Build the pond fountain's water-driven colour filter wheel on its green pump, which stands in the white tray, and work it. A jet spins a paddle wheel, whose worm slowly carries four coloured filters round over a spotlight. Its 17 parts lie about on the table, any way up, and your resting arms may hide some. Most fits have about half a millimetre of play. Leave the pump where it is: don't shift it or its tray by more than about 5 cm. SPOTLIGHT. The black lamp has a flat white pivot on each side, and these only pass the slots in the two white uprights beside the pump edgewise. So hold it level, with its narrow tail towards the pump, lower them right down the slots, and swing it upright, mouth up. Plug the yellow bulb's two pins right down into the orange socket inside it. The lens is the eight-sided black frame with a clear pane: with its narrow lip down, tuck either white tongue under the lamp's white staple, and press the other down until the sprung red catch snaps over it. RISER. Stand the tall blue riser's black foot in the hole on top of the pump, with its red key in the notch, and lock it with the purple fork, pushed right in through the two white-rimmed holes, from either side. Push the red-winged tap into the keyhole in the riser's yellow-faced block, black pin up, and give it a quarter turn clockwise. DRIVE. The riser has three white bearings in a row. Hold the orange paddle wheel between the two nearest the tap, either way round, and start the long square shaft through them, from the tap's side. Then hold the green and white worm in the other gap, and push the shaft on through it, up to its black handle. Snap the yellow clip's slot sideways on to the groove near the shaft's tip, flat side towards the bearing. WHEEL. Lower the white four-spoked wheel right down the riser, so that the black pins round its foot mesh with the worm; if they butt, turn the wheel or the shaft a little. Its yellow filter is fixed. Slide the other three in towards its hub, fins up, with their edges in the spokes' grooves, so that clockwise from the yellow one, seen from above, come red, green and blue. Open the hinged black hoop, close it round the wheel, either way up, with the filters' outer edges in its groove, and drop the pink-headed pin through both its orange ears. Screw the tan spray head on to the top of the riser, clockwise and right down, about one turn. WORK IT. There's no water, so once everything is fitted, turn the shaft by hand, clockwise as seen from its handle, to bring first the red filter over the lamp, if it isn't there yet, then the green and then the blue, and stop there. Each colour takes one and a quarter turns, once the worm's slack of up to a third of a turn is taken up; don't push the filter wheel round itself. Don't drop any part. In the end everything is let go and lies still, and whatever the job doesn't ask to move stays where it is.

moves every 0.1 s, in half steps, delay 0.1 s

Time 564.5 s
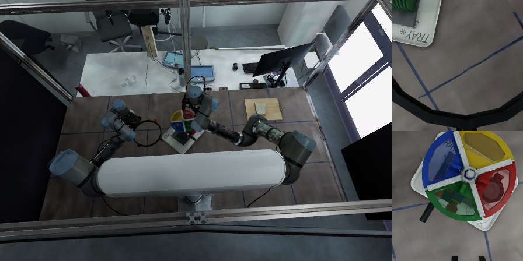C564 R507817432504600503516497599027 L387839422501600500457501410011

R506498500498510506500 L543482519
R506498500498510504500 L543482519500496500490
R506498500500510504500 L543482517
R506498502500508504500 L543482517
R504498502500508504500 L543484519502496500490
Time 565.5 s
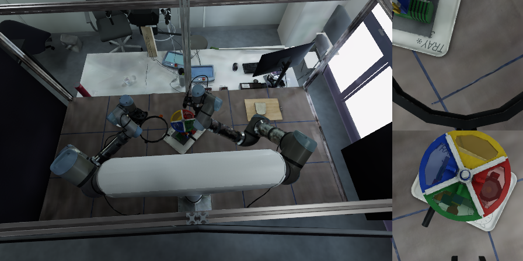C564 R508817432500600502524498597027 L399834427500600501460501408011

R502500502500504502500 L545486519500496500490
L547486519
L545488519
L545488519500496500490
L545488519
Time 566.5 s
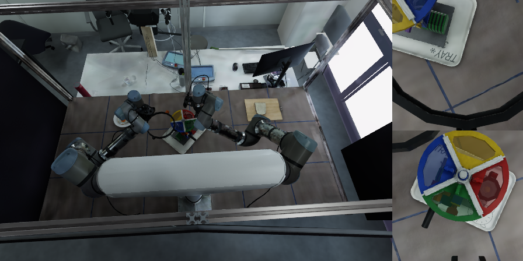C564 R508817432499600502526499597027 L412831433501600501463501407011

L547490519
L547490519500496500490
L547492519
L547492519500496500490
L547492519
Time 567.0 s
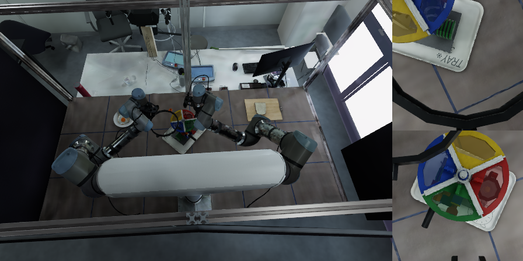C564 R508817432499600502526499597027 L418829435501600501465501406011

L547492519500496500490
L549492519
L547494517500496500490
L547494517
L547494519500496502490
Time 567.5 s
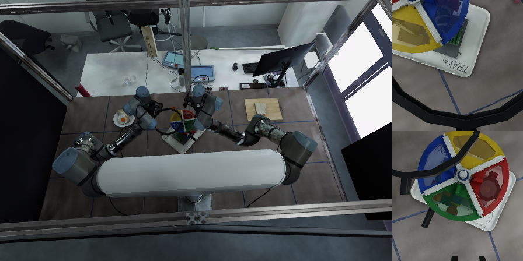C564 R508817432499600502526499597027 L425828438501600501467501406011

L547494519
L549494519500496502490
L547494519
L547496519500496500490
L547496519
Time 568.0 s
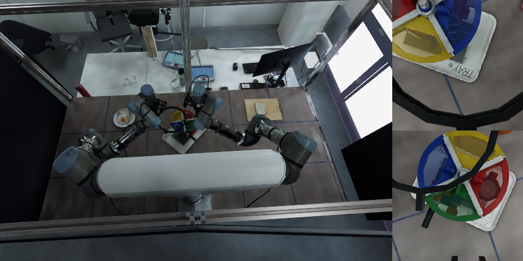C564 R508817432499600502526499597027 L431827441500600501468501405011

L549496519502496500490
L549496519
L539496514
L537498514500496500490
L535498512
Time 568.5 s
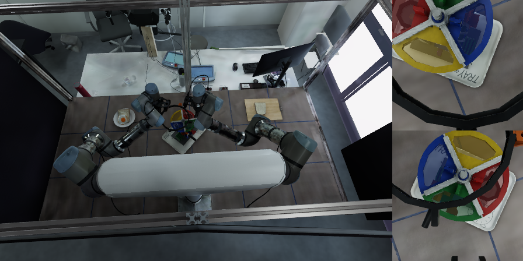C564 R508817432499600502526499597027 L437827443500600501470501405011

L535498512
L535498512
L533498512
L529498512500498500490
L527498510
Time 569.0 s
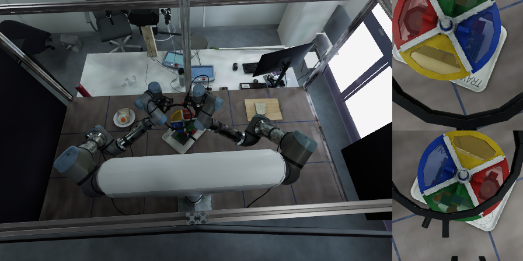C564 R508817432499600502526499597027 L441827445500600501472501404011

L525498510
L524498507
L524498507
L522498507
L520500505
